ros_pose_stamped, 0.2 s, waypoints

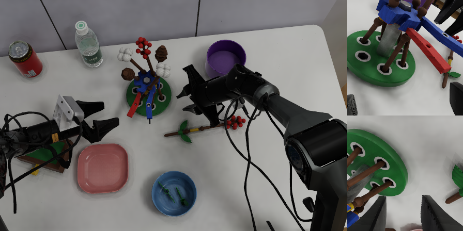R 404 -77 83, 20 54 -82, -84 -34 -43, 30. L 397 130 72, 34 -88 -32, -76 -46 47, 85. Camera 17 -1 1018, 35 -4 -94, -12 -99 0
right_pose: {position: {x: 0.4035, y: -0.0768, z: 0.0829}, orientation: {x: -0.816, y: 0.492, z: 0.058, w: 0.296}}
right_gripper: {position: 0.0302}
left_pose: {position: {x: 0.3970, y: 0.1304, z: 0.0716}, orientation: {x: 0.765, y: -0.275, z: 0.379, w: 0.441}}
left_gripper: {position: 0.0848}

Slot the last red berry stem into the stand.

right_pose: {position: {x: 0.3802, y: -0.0969, z: 0.0601}, orientation: {x: -0.809, y: 0.524, z: 0.109, w: 0.244}}
right_gripper: {position: 0.0303}
left_pose: {position: {x: 0.3969, y: 0.1303, z: 0.0717}, orientation: {x: 0.765, y: -0.275, z: 0.380, w: 0.441}}
left_gripper: {position: 0.0847}
